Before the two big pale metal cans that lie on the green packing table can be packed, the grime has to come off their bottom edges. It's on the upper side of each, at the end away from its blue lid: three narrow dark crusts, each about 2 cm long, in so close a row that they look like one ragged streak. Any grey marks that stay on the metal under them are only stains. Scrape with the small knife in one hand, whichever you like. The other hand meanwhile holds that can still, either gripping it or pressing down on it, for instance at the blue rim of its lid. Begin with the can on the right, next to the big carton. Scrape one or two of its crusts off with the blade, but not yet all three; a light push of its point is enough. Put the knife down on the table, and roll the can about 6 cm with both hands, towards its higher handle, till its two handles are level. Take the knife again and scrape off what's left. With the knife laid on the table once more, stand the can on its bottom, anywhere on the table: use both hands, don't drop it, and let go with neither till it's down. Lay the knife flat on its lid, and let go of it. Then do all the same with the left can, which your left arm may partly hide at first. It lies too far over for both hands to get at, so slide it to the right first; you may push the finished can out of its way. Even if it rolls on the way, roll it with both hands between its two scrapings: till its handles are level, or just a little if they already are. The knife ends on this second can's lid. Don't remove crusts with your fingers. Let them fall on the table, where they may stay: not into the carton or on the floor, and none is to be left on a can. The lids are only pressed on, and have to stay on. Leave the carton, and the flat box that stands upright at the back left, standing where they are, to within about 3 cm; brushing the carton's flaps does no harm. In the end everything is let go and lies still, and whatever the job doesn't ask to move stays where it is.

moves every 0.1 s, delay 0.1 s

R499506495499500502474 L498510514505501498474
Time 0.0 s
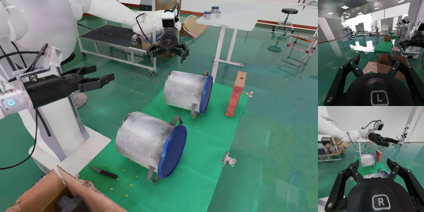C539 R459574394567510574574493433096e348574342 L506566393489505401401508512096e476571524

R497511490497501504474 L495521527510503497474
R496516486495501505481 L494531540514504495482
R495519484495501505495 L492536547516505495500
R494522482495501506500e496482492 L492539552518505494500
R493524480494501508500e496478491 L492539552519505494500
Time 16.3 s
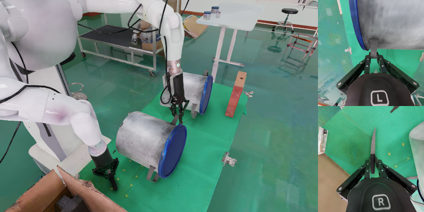C539 R445704373503600508587493548017e399572353 L524654419512598487415517549020e487541476

R500503500500500500528
R500502501500500500528
R500502501500500500523
R500502501500500500507
hold
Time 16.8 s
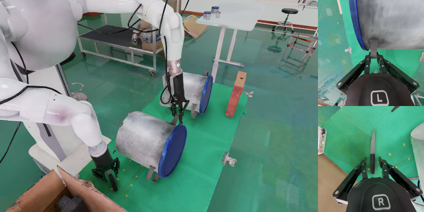C539 R445705373503600508587493548044e399572354 L524654419512598487415517549020e487541476

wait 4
R502483499500501500508
R504467499501503499508
R524462490504515496506
R539465483507527494500
R548467481509533493500
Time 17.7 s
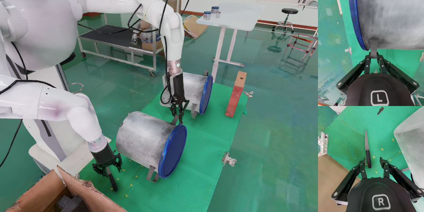C539 R453692371510599513595487528052e398567350 L524654419512598487415517549020e487541476

R549469483509534492500
R550469484509533492500
R550469484509532492500
R546478485508531492500
R541488487507527493500
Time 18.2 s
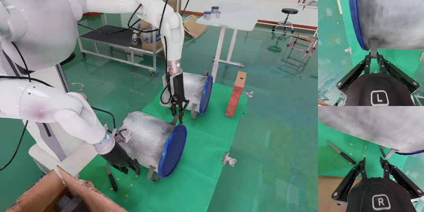C539 R476678364531594516592475471052e396563347 L524654419512598487415517549020e487541476

R527503490505520495500
R519512495504514496500
R507510499503507499500
R502503500
R501499502
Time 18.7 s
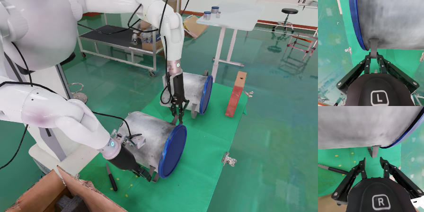C539 R487680360541590513579472445052e397567349 L524654419512598487415517549020e487541476

hold
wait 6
R505508500
R510518501
R510521505
R510519507
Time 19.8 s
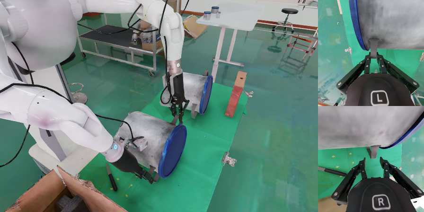C539 R489684359541591513579472445052e400569352 L524654419512598487415517549020e487541476

R509516506
R507514506
R504508505500500499460
R502503503500500499460
R499502499499499500460
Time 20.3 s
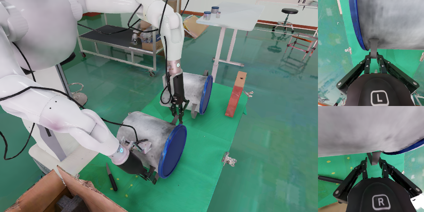C539 R493690362541590513578472444035e404573359 L524654419512598487415517549020e487541476

R498502496499500501472
R498502496499500501472
R498502497499500500472
R499498499 L502504505
R500495500 L505507509
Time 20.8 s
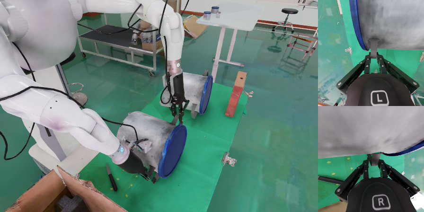C539 R493690362541590513578472444030e404573358 L524654419512598486415517549020e487541477

R502491503 L508511516
R505488505500499500490 L510515521
R507485506 L510518525
R508484508 L509519526502499500490
R509483509 L509520526
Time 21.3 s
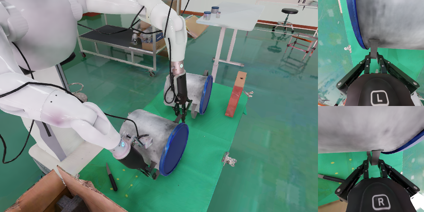C539 R494685365540591513579473445029e404570357 L529658425512598485415518549021e488544481

R508483510 L508521524502499501490
R509483511500499499490 L507521523
R509483511 L506521522
R509484511500499500490 L504520521
R509484512 L503519520
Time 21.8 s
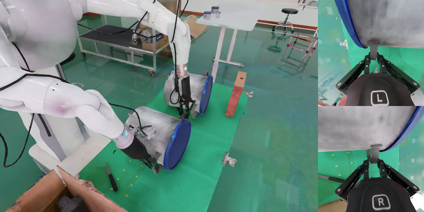C539 R497677370540590514579473446027e406566356 L535666434513598486414518548023e488549484

R508486511 L501516517
R508488510 L500514513501499501490
R506492507 L498510509
R505495505 L496507507
R503498503 L494505504
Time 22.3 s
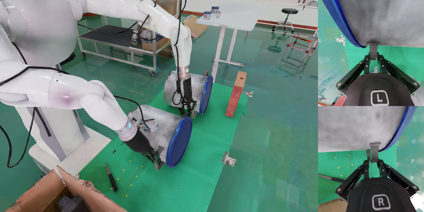C539 R499673373540591513580473446026e408563356 L537671439513598486413518547023e488552486

R503498503 L494505504
R503498503 L495505503
R503498503 L495505503
R502498503 L494505503
R502498502 L494505503
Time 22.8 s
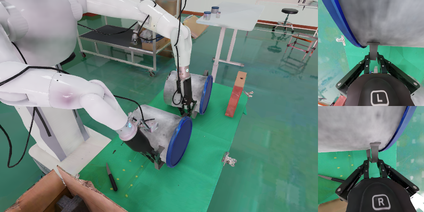C539 R499673373540591513580473446026e409562356 L537671439513598486413518547023e488552486

R502498502 L494505503
R502499502 L495504502
R502499502 L494504502
R501499501 L494504502
L494504502
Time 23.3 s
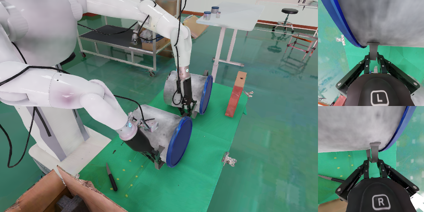C539 R499673374540591513580473446026e409562357 L537671439513598486413518547023e488552486

L494504502
R501499501500499500527 L494504502
R501499501500499500527 L494504501
R499500499500500500523 L495504501
R495504495499501501507 L495504501
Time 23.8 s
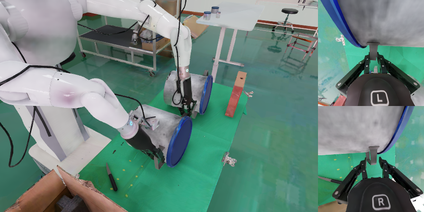C539 R501671375541590515580472447048e409562357 L537671440513598486413518547023e488552486

R496504495 L494503501
R497503498 L494503501
R498502499 L495503501
R498501500 L496503501
R493487498 L496502501
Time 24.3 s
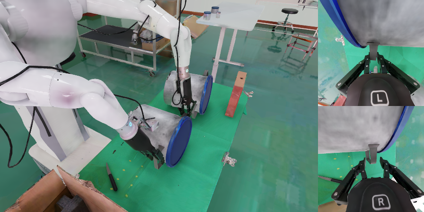C539 R500672374541590514580472447052e408562356 L537671440513598487413518547023e488552486

R487473495 L496502500
R478470485498495501492 L496502500
R469475480496490502492 L496502500
R456494478494481504495 L496502500
R447511478492473506500 L496502500
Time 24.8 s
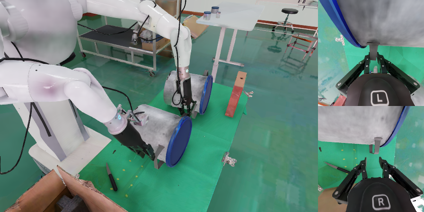C539 R488662370536592515587472460045e402556349 L537672440513598487413518547023e488552486

R444529489492473508500 L496502500
R448539503493472508500 L496502500
R449544511493471508500 L496502500
R451544512492472507500 L496502500
R455541512492473506500 L496502500
